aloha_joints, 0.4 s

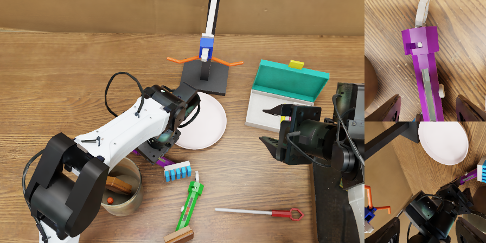R joints -3 66 72 -59 -34 94, 290 -174 286, 54 51 -66, -81 10 -58, 51. L joints -35 118 90 -66 -12 -87, 325 62 65, 6 20 -98, 77 -63 -8, 50. Camera -2 -2 867, 46 -1 -89, 1 -100 1
[-0.606, 2.061, 1.568, -1.157, -0.211, -1.519, 0.53, -0.060, 1.158, 1.251, -1.034, -0.595, 1.640, 0.55]

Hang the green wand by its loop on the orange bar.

[-0.784, 1.994, 1.641, -1.162, -0.141, -1.095, 0.54, -0.060, 1.158, 1.251, -1.034, -0.595, 1.640, 0.55]
